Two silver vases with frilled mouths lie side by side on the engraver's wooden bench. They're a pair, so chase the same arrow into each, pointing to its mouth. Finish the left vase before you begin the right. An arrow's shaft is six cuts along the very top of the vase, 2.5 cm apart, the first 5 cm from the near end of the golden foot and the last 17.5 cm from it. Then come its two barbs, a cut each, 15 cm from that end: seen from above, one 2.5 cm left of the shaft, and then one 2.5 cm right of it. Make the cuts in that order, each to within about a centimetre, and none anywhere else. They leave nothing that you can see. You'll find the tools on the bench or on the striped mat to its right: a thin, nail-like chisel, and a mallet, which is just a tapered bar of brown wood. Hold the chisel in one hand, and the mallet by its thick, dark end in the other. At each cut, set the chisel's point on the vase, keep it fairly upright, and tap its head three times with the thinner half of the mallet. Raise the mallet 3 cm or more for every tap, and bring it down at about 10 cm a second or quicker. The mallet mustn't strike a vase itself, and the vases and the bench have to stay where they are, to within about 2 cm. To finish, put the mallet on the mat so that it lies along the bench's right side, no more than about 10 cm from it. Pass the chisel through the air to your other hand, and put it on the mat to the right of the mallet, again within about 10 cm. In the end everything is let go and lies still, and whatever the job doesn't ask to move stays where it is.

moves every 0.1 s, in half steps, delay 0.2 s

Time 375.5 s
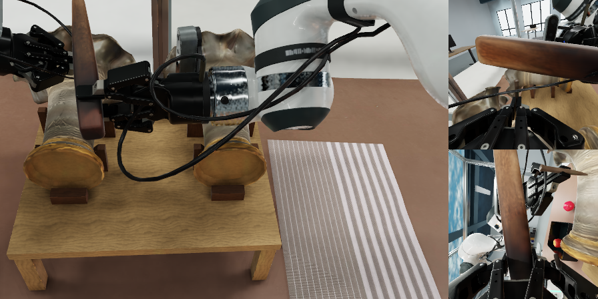C547 R463607366401500484497598519042e604549305 L458620403587537532528515405006e380540278

R495502503 L499502494
R495502503 L500502496
R495502503
R496502505
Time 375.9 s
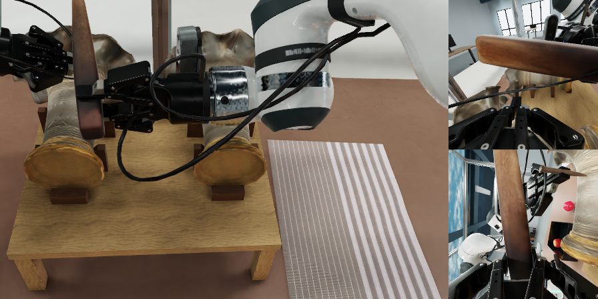C547 R463607366401500484497598519042e604549305 L457621402587537532528515405006e379540278

R496502505
R496502505
R496500505
R496500505
R496498505
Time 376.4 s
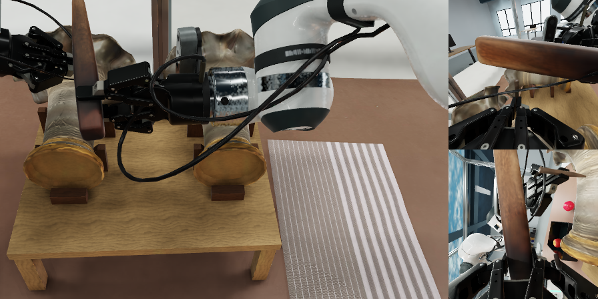C547 R463608366401500483497598519042e604549305 L457621402587537532528515405006e379540278

R495498503
R496498502
hold
hold
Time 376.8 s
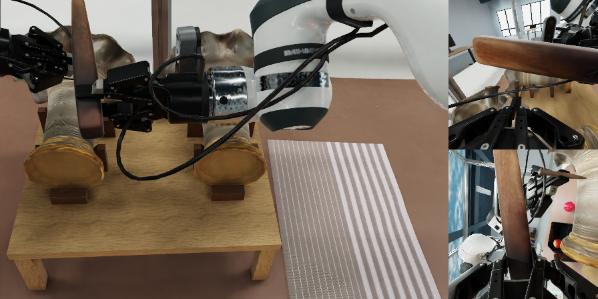C547 R463607367401500484497598519042e604549306 L457621402587537531528514405006e379540278

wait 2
L498500501
L496502502
R502502499 L494506501
R504502500 L492510502
R504502500 L492514502
R504502500 L493516504
